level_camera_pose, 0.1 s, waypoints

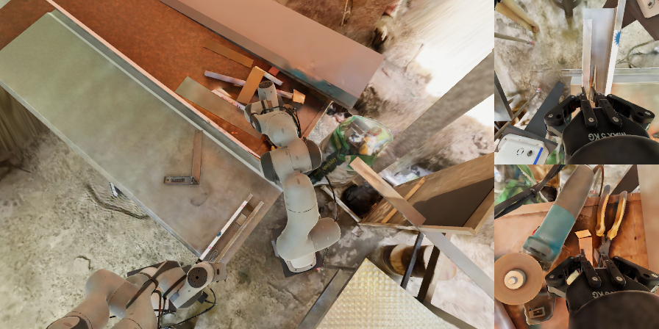R 152 1435 593, 20 92 -32, -69 -10 -71, 28. L -176 1376 -119, 0 100 0, -78 0 62, 17. Camera 1450, 0 96 27, 100 0 0
R538859398520592468431490429028 L456844220500600500422500562017

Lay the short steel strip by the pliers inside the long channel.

R538860398520592468431490428042
